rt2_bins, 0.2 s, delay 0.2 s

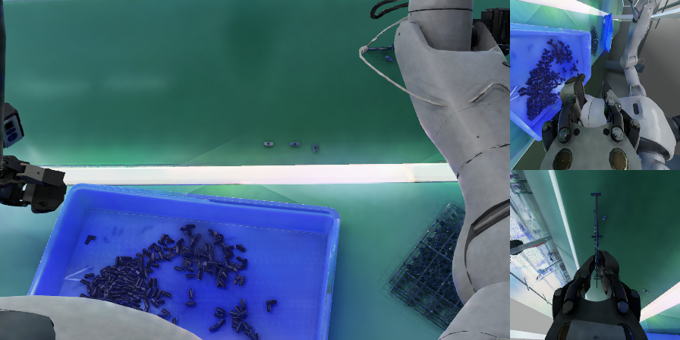R 689 -340 138, 66 -5 -75, -75 1 -67, 5. L 382 184 209, 5 -95 -31, 2 -31 95, 28. Camera -3 -199 858, 53 14 -84, 7 -99 -12

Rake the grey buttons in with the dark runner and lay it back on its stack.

0 107 129 129 128 131 128 255 128 128 128 128 128 128 195
